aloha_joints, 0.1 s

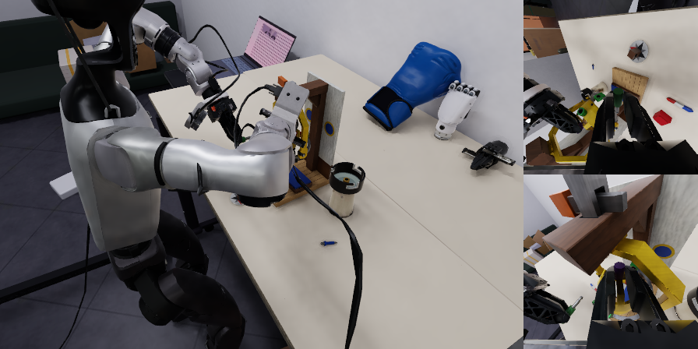R joints -97 -69 101 -25 111 -12 -14, 348 -16 193, 68 65 -33, 61 -76 -24, 15. L joints -112 77 -122 -20 18 -28 -2, 247 49 138, 16 -70 -70, -2 70 -71, 13. Camera -11 -546 585, 36 67 -65, 88 -48 -1
[-1.952, 1.347, -2.124, -0.346, 0.306, -0.480, -0.033, 0.15, -1.691, -1.206, 1.764, -0.430, 1.931, -0.206, -0.249, 0.18]

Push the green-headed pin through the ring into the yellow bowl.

[-1.952, 1.347, -2.124, -0.346, 0.306, -0.480, -0.033, 0.00, -1.684, -1.182, 1.756, -0.397, 1.944, -0.200, -0.232, 0.00]
